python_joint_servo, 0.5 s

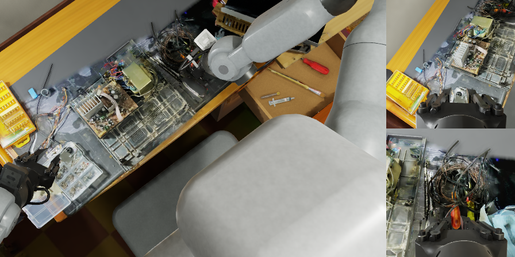R joints 29 38 -112 110 121 -4 36, 412 -233 14, 34 6 -94, 18 -98 0, 20. L joints 106 33 -44 -123 -74 19 3, 399 197 202, 34 -39 -86, -87 -47 -13, 31. Camera 97 18 1266, 14 -11 -98, -61 -80 0
right.servo_j([0.512, 0.658, -1.948, 1.924, 2.120, -0.063, 0.634])
right.gripper.move(0.020)
left.servo_j([1.845, 0.581, -0.768, -2.141, -1.299, 0.327, 0.056])
left.gripper.move(0.031)

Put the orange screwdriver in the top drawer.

right.servo_j([0.526, 0.611, -1.973, 1.996, 2.087, -0.044, 0.668])
right.gripper.move(0.000)
left.gripper.move(0.032)
